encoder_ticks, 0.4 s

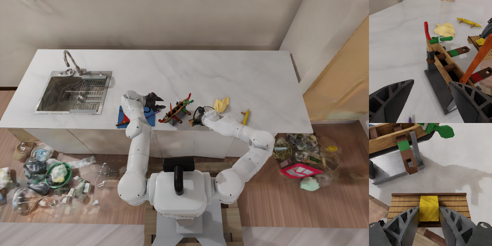R joints -4 -41 -13 -96 110 32 -27, 530 -115 104, 48 27 -83, 42 -91 -5, 24. L joints -2 -91 144 -31 162 -19 -81, 630 126 161, 27 -75 -60, -94 -33 0, 49. Camera -182 -29 1351, 48 1 -88, -2 -100 -2
2006,1578,1899,959,3295,2414,1741,24,2021,1010,3683,1693,3888,1837,1127,49

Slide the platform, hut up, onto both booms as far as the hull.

2009,1583,1880,941,3145,2393,1882,0,2021,1010,3683,1693,3888,1837,1127,50
